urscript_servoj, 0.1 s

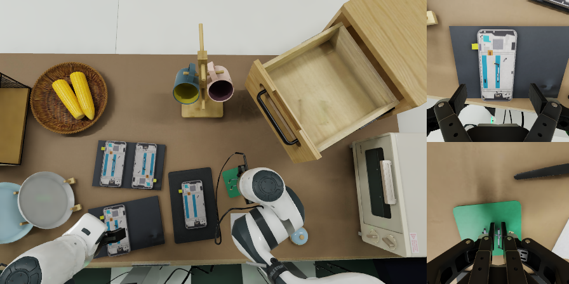R joints 24 9 7 -130 0 139 111, 449 -106 16, -1 0 -100, -98 -18 1, 13. L joints -16 -41 4 -164 3 122 -22, 305 339 100, 0 0 -100, 18 -98 0, 88. Camera 468 28 873, 16 -4 -99, -2 -100 3
servoj([0.4160, 0.1553, 0.1215, -2.2771, 0.0050, 2.4180, 1.9423]) # right
rq_move(218) # right
servoj([-0.2842, -0.7134, 0.0703, -2.8554, 0.0469, 2.1345, -0.3803]) # left
rq_move(0) # left

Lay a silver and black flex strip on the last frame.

servoj([0.4153, 0.1577, 0.1208, -2.2799, 0.0042, 2.4227, 1.9412]) # right
rq_move(255) # right
